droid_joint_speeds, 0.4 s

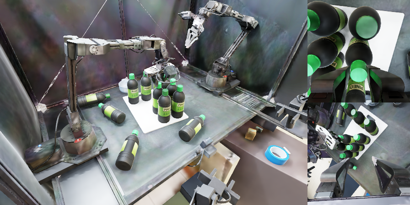R joints -10 -35 18 0 71 50, 46 -182 346, 9 57 -82, 52 -73 -44, 56. L joints 0 13 -6 0 81 93, 4 38 194, 2 -2 -100, 5 100 -2, 28. Camera -570 479 604, 66 -47 -59, -58 -82 0

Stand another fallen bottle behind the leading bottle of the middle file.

[0.00, 0.00, 0.00, 0.00, 0.00, 0.00, 0.16, 0.00, 0.00, 0.01, 0.00, 0.00, -0.01, 1.00]
